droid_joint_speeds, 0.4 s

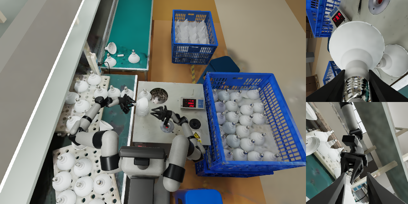R joints -4 33 -19 -91 -1 -76 -42, 383 -26 287, -2 98 21, 46 -18 87, 28. L joints -27 53 -31 -93 -26 -51 -34, 472 120 233, 21 -80 -57, -41 45 -79, 31. Camera -165 -33 1354, 51 1 -86, 5 -100 2

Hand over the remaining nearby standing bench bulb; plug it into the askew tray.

[0.00, 0.00, 0.00, 0.00, 0.00, 0.00, 0.00, 0.67, 0.53, 0.25, 0.35, -0.39, 0.12, -0.33, 0.87, 0.78]
